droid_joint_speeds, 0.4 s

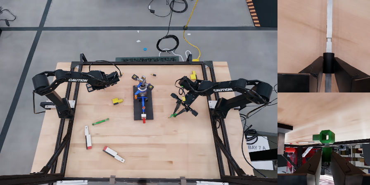R joints -30 77 24 -13 -57 119, -18 -196 74, -62 61 -50, -71 -71 2, 12. L joints 27 94 50 -43 -30 -82, 195 256 45, 46 18 -87, 34 -94 -1, 14. Camera -300 -2 1023, 40 2 -92, 1 -100 -2

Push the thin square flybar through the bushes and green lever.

[0.00, 0.00, 0.00, 0.00, 0.00, 0.00, 1.00, -0.02, -0.03, 0.03, -0.07, 0.00, -0.02, 1.00]
